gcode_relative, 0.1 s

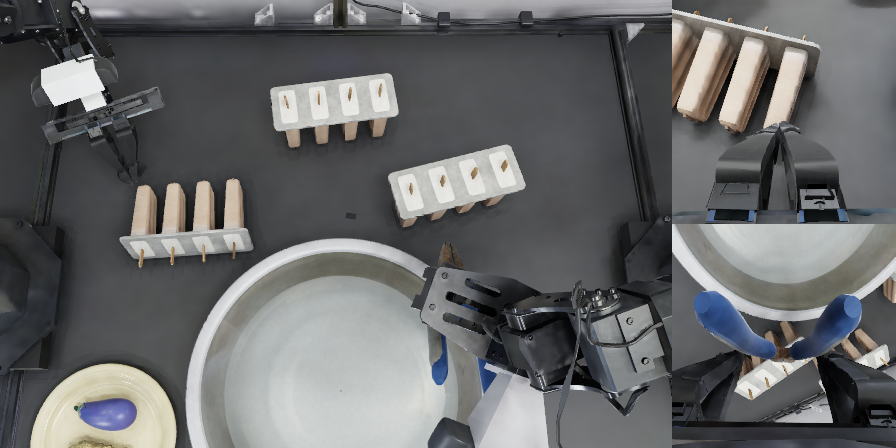R -56 -109 244, 25 23 -94, 31 90 30, 57. L 154 279 59, -76 -28 -58, -36 93 1, 0. Camera -149 3 795, 30 1 -95, 0 -100 -1

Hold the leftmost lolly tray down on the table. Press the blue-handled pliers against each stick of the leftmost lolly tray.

T1 G91 G1 X-5.6 Y-9.0 Z-4.5 A-0.9 B-1.3 C1.7 S17.5
T2 G91 G1 X0.2 Y-1.4 Z6.4 A0.0 B-0.2 C-0.1 S0.0
